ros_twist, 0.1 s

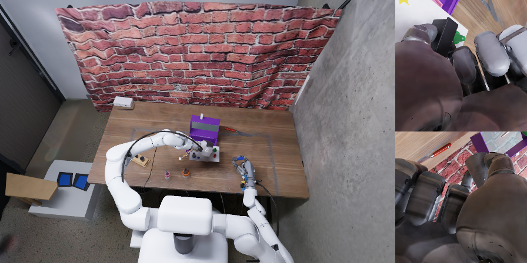R 491 -255 134, 60 67 -45, -75 66 -1, 24, tips -58 -148 233, -57 -181 234, -28 -144 134, -8 -148 132, 10 -153 129. L 534 -54 168, 70 2 -71, 2 -100 -1, 11, tips -62 155 215, -63 176 216, -32 146 134, -10 144 129, 6 152 117. Camera -191 -40 1440, 56 3 -83, 8 -100 2

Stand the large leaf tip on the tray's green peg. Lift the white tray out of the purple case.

right_twist: {linear: {x: -0.007, y: 0.008, z: -0.014}, angular: {x: -0.04, y: 0.04, z: 0.03}}
right_gripper: {position: 0.000}
right_thumb: {thumb_x: 0.000, thumb_y: 0.000, thumb_z: 0.000}
right_index: {index_x: 0.000, index_y: 0.000, index_z: 0.000}
right_middle: {middle_x: 0.000, middle_y: 0.000, middle_z: 0.000}
right_ring: {ring_x: 0.000, ring_y: 0.000, ring_z: 0.000}
right_little: {little_x: 0.000, little_y: 0.000, little_z: 0.000}
left_twist: {linear: {x: -0.127, y: -0.039, z: -0.023}, angular: {x: -0.01, y: -0.01, z: 0.13}}
left_gripper: {position: 0.000}
left_thumb: {thumb_x: 0.000, thumb_y: 0.000, thumb_z: 0.000}
left_index: {index_x: 0.000, index_y: 0.000, index_z: 0.000}
left_middle: {middle_x: 0.000, middle_y: 0.000, middle_z: 0.000}
left_ring: {ring_x: 0.000, ring_y: 0.000, ring_z: 0.000}
left_little: {little_x: 0.000, little_y: 0.000, little_z: 0.000}
